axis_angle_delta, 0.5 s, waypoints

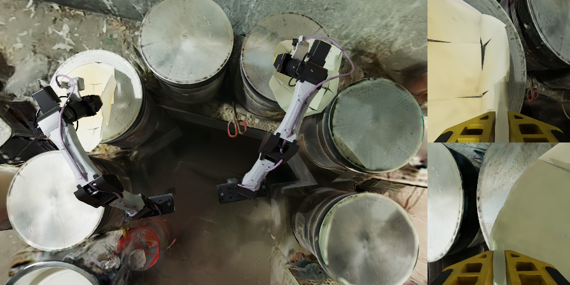R 456 -395 1023, 55 29 -78, -28 -81 -51, 9. L 426 273 1028, 44 -45 -78, -7 -88 46, 9. Camera 132 -79 2111, 7 -3 -100, -17 -98 2

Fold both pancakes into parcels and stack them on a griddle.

right position: 0.5 -5.7 -3.5; rotation: -0.71 -0.35 -0.61 8.3; gripper: 0.0
left position: 0.6 3.4 -5.0; rotation: 0.44 -0.12 0.89 5.7; gripper: 0.0
